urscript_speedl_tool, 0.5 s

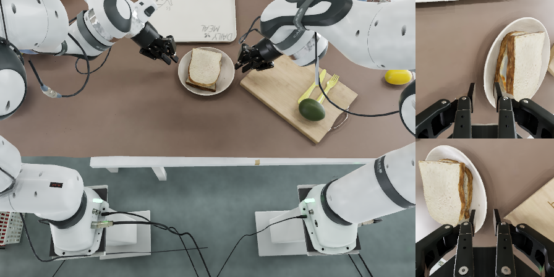R 128 838 575, -56 83 4, 83 56 -6, 29. L -108 839 603, 55 83 -9, 82 -55 -13, 29. Camera 901, 2 93 36, 100 -2 0

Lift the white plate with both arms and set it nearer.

speedl(in_tool([0.000, -0.001, 0.046, 0.00, 0.00, 0.00]), a=5) # right
rq_move(171) # right
speedl(in_tool([0.002, 0.002, 0.050, -0.01, 0.00, 0.00]), a=5) # left
rq_move(171) # left
